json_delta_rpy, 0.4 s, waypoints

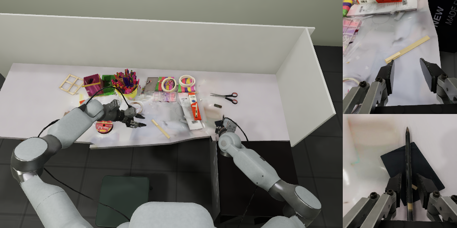R 629 -283 14, 58 -11 -80, -19 -98 0, 26. L 605 148 102, 18 -68 -71, -97 -26 0, 38. Camera 37 10 1233, 48 0 -88, 4 -100 2

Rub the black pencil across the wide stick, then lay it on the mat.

{"right": {"position": {"x": -7.7, "y": 0.4, "z": 38.1}, "rotation": {"roll": 0.0, "pitch": 0.1, "yaw": -0.1}, "grip": 0.26}, "left": {"position": {"x": 0.0, "y": 0.0, "z": -0.1}, "rotation": {"roll": -0.1, "pitch": 0.0, "yaw": 0.0}, "grip": 0.39}}
